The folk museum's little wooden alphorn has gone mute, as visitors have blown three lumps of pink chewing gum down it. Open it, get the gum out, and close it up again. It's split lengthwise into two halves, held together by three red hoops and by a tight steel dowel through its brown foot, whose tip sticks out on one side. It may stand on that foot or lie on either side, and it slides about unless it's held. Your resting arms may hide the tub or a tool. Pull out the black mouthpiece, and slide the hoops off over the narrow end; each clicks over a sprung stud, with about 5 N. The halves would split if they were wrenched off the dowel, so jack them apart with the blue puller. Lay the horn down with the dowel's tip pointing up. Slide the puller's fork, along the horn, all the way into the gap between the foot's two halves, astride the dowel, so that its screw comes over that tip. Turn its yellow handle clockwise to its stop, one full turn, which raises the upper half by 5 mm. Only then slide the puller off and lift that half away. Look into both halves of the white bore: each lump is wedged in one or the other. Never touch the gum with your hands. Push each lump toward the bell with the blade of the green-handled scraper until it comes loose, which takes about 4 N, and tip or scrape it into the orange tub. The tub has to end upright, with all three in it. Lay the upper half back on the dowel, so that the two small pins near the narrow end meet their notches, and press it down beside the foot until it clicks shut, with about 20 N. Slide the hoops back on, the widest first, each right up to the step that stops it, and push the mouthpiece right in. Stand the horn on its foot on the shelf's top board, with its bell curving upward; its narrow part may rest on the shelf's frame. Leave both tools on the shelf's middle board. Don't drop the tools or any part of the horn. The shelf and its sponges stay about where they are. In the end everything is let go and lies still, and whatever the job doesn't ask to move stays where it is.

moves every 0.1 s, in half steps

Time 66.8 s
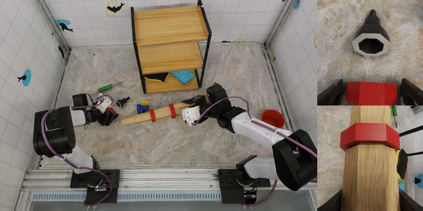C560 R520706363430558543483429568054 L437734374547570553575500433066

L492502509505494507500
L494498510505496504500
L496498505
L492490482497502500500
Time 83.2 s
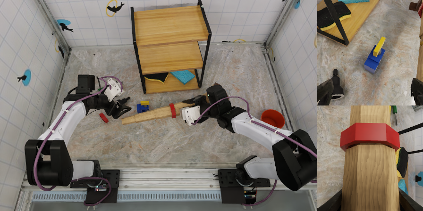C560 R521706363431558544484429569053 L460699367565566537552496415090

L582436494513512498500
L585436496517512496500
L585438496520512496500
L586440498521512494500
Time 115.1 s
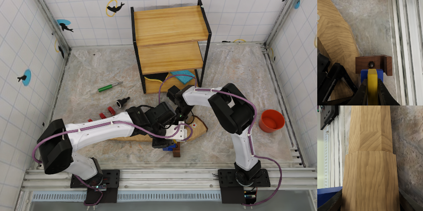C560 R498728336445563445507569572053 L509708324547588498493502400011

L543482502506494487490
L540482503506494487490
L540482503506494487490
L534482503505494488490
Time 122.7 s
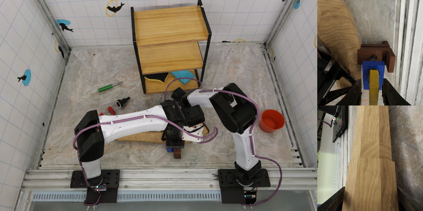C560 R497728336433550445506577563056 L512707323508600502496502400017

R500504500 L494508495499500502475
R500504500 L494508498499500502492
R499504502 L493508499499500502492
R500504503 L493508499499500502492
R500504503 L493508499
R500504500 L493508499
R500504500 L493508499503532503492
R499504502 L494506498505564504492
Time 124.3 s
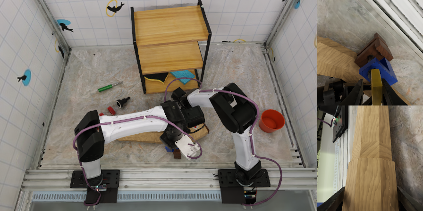C560 R497728336433550445506577563056 L511708322507600502426506433034

R499504502 L497504500502512501540
R499504502 L502500501501508498519
R500504503 L502498501501506498512
R500504503
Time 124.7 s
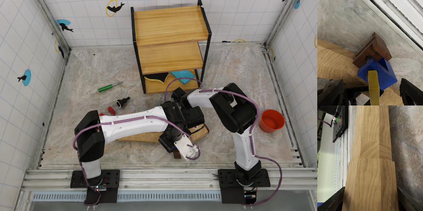C560 R497728336433550445506577563056 L511709322507600501424506436065

R500504500
R499504502
R499504502
R500504503
R500504503
R500504500
R499504502
R499504502 L500498500496454499500
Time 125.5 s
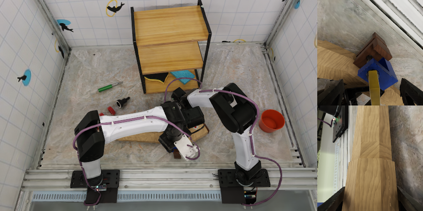C560 R497728336433550445506577563056 L511709322507600502424506435065

R500504503 L500498500493410499500
R500504503 L500498500489372498500
R500504500 L500498500489352498500
R499504502 L500498500487342497500
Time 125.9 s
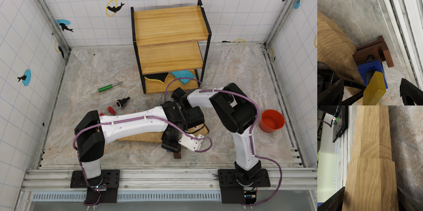C560 R497728336433550445506577563056 L511709322507600501468504405065

R499504502 L501498498486336498500
R499504502 L500498500486334498500
R500504503 L501498498486334498500
R500504503 L501498498486332498500
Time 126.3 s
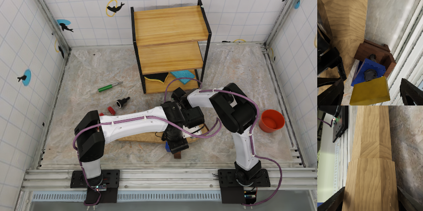C560 R497728336433550445506577563056 L511709322506600501543498410065

R500504500 L501498498486332498500
R499504502 L501498498486332498500
R499504502 L501498498486332498500
R500504503 L501498498487332497500
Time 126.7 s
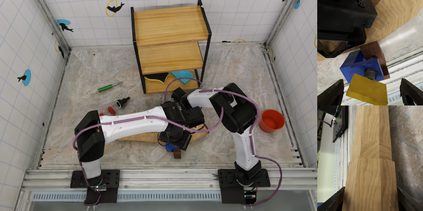C560 R497728336433550445506577563056 L511709322506600501594494467065

R500504503 L501498498486332498500
R499504502 L500498500486332498500
R500504500 L500496500487332497500
R499504502 L501496498490376497469
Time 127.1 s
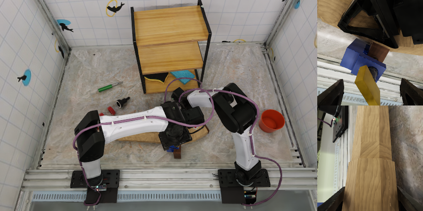C560 R497728336433550445506577563056 L511709323507600500591494541058

R500504503 L501498498493422499469
R500504503 L500498500496458499484
R500504500 L500496500498476499500
R499504502 L500496500498486499500
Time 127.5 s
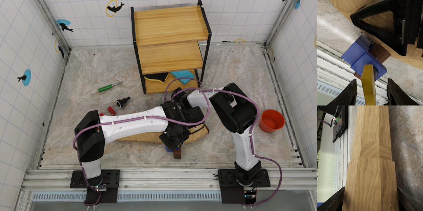C560 R497728336433550445506577563056 L511709323507600500579494561035

R500504500 L501496498498490499500
R499504502 L500496500500494500465
R500504503 L501498498500498500465
R500504503 L500498500500500500487
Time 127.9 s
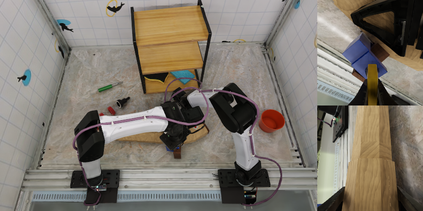C560 R497728336433550445506577563056 L512709323508600501576493564009

R499504502 L496498499499500502492
R499504502 L496498499499502502492
R499504502 L497498497499502502492
R500504503 L497498497
R500504503 L497498497
R499504502 L497498497503546503492
R499504502 L497498497506592502492
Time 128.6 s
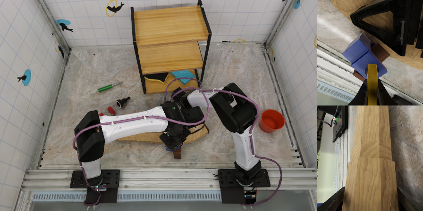C560 R497728336433550445506577563056 L511709323507600501582494557009

R499504502 L498498499509628502492
R500504503 L500498500511648502492
R500504503 L500498497511658502492
R499504502 L500498497511662502492
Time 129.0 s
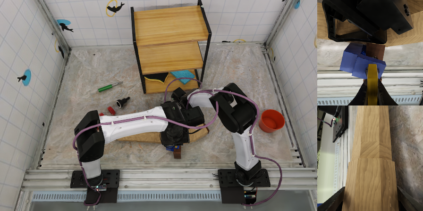C560 R497728336433550445506577563056 L511709323507600501600493495009

R499504502 L501498498513666503492
R500504503 L501498498513666503492
R500504503 L500498500514668502492
R499504502 L500498500514668502492
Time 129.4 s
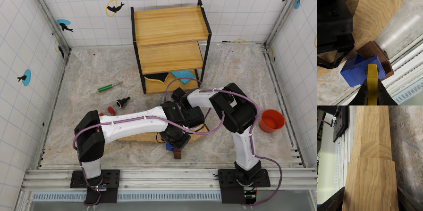C560 R498728336433550445506578563056 L511709322507600501568496426009

R499506504 L500498500514668502492
R499506504 L500498500514668502492
R499506504 L500498503514668502492
R498506506 L500498503514668502492
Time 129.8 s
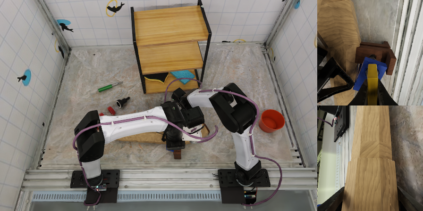C560 R498727335434550444507578562056 L511709322507600501496501400009

R498506506 L500498503514668502492
R496506507 L500498503514670502492
R496506507507500501500 L500498503511624502492
R496506507507500501500 L499496502507580501492
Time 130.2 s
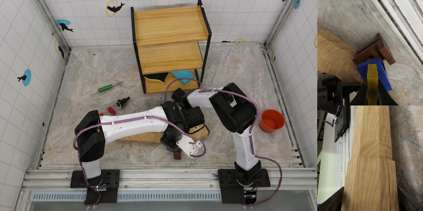C560 R498727335434549444507579561057 L511709322507600501434505425009

R496506507507500501500 L499496502504544501492
R498506509507502501500 L499496502503526500492
R496504507506502502500 L499496502503516500492
R496504507 L499496502503510500492
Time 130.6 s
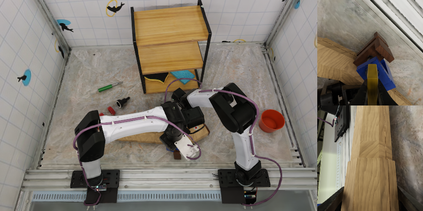C560 R498727335434549444507579561057 L511709322507600501425506434009

R496504507 L499496502503506500492
R496504507506500502500 L499496502
R496504507506500502500
R496504507506500502500
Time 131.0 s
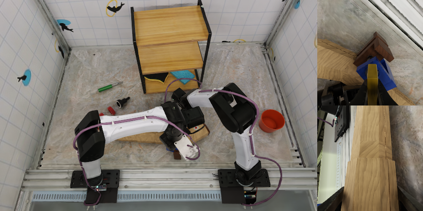C560 R498727335434549444507579561057 L511709322507600501423506436009

R496504507506500502500
R496504507506500502500
R496504507506500502500
R496504507506500502500
R496504507506500502500
R496504507506500502500 L499498502500498500540
R496504507506500502500 L499498502500498500540
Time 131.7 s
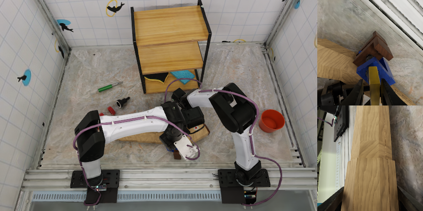C560 R498728335434550444507579561057 L511709322506600501423506436034

R496504507506500502500 L502498501500500500540
R496504507 L506498500500500497519
R496502507 L508500499500500497512
R496502507 L508500499
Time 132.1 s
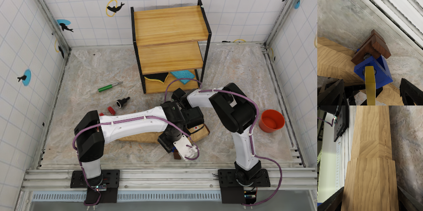C560 R498728335434550444507579561057 L510709322506600502423505436065

R496502507 L510500501
R496502507 L509500502
R496502507 L509500502
R496502507 L507500501
R496502507 L506502502
R496502507 L506502502
R496502507 L504502501
R496502507 L504502501497454497500
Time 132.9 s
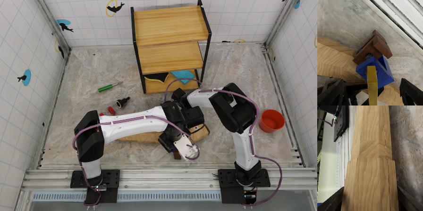C560 R498728335434550444507579561057 L511708322506600502424506435065

R496502507 L504502501494410498500
R496502507 L502502501490372499500
R496502507 L500502500489354498500
R496502507 L500502500486344498500
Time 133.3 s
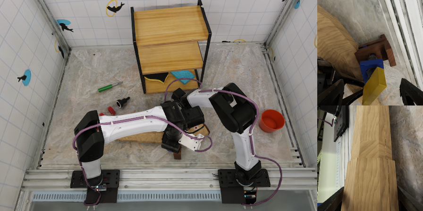C560 R498728335434550444507579561057 L511708322507600502469504405065

R496502507 L500504500486338498500
R496502507 L500504500486336498500
R496502507 L501504498486336498500
R496502507 L500504500486334498500
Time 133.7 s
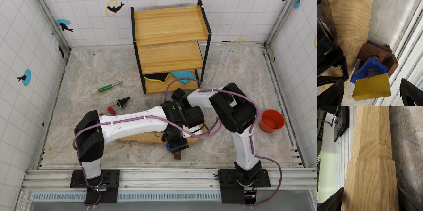C560 R498728335434550444507579561057 L511708322506600502535499406065

R496502507 L500504500486334498500
R496502507 L501504498486334498500
R496502507 L500504497486334498500
R496502507 L500504497486334498500
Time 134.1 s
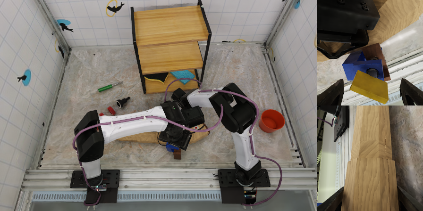C560 R498728335434550444507579561057 L511708323507600501594494468065

R496502507 L501504498486334498500
R496502507 L501504498486334498500
R496502507 L500504500486334498500
R496502507 L500504500489378498470
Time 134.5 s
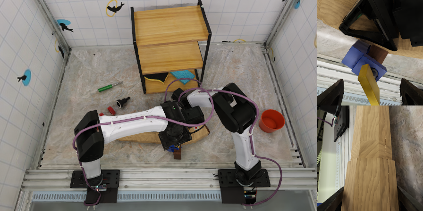C560 R498728335434550444507579561057 L511708323507600501590493542058

R496502507 L500504500493424499470
R496502507 L500504497494460500484
R496502507 L500504497497478500500
R496502507 L498504496497488500500
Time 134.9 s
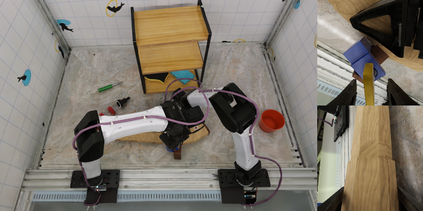C560 R498728335434550444507579561057 L511708323508600501578493562036

R496502507 L498504496497492500500
R496502507 L497504497499496502465
R496502507 L497504497499498502465
R496502507 L497504497499500502487
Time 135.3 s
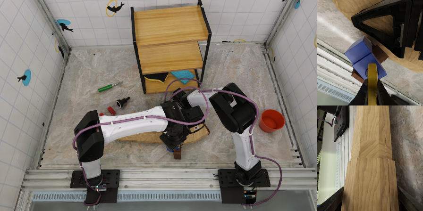C560 R498728335434550444507579561057 L511708323508600501576493564009

R496502507 L497504497499502502492
R496502507 L497504497499502502492
R496502507 L497504497499502502492
R496502507 L496504499
R496502507 L496504499
R496502507 L496504499503544503492
R496502507 L497504497506588502492
R496502507 L496504499510624503492
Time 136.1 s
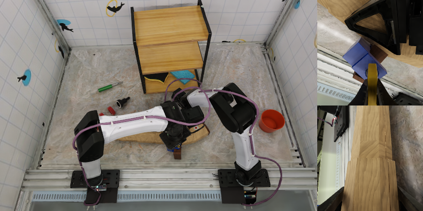C560 R498728335434550444507579561057 L512708323508600501584493554009

R496502507 L496504499512642505492
R496502507 L494504498512652505492
R496502507506500502500 L494504498512656505492
R496502507506500502500 L491504498513660506492
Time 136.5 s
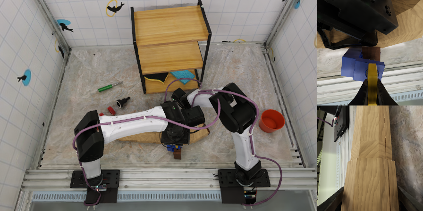C560 R498728335434550444507579561057 L513708323509600501598492481009

R496502507506500502500 L491504498513660506492
R496502507506500502500 L490504497513662506492
R496504507506500502500 L490504497515662507492
R496504507507500504500 L488504495515662507492
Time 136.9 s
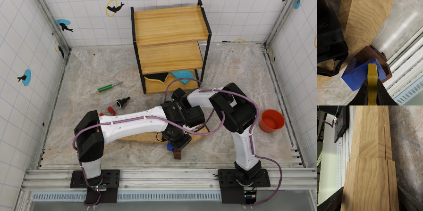C560 R498727335434549444508579561058 L513708322509600501559495419009

R496504507507500504500 L487504497515662507492
R495504506507500504500 L486504501516662509492
R495504506507500504500 L486504501516662509492
R496506507509498502500 L485504503513620509492
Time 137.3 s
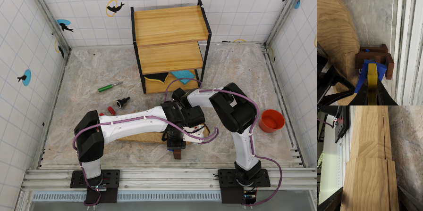C560 R498727336433549444508580560058 L513708321510600500491501400009

R496506507509498502500 L486504504509578508492
R496506507510498503500 L486504504506542508492
R498506509510498503500 L486504504506524508492
R498506509510498503500 L486504504502492507492
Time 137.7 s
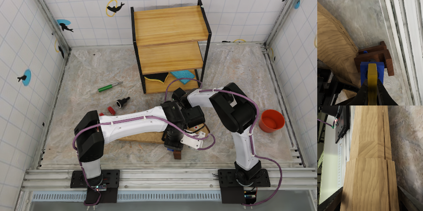C560 R498727336433549444508580560059 L513708321510599500470503405009

R498506509510498503500 L485504505499464507492
R496506507510498503500 L485504505499464507492
R496506507510498503500 L486504504501470508492
R496506507510498503500 L486504504502480507492
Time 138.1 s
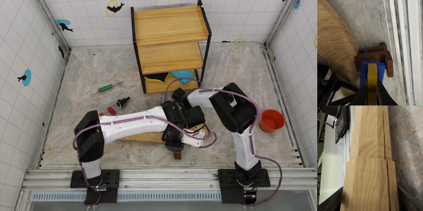C560 R498727336433549444508580560059 L513708321510600500479502402009

R498506509510498503500 L486504504502486507492
R498506509509498502500 L486504504502490507492
R498506509510498503500 L486504504502490507492
R496506507510498503500 L486504504502492507492
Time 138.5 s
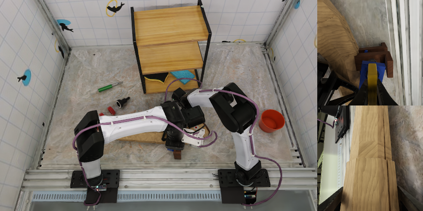C560 R498727336433549444508580560059 L513708321510600500483502401009

R496506507509498502500 L486504504502496507492
R496506507509498502500 L486504504502498507492
R498506509509498502500 L487504502502500507492
R498506509510498503500 L487504502502500507492
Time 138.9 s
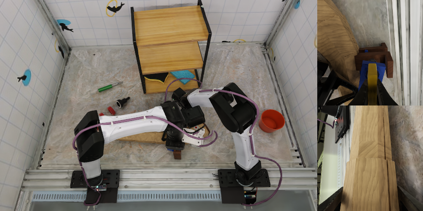C560 R498727336433549444508580560059 L513708321510600500485501401009

R496506507509498502500 L487504502502500507492
R496506507509498502500 L487504502502500507492
R498504506509498502518 L487504502502500507492
R498504506509500502518 L487504502503500505492
R497500503506500502510 L489504504
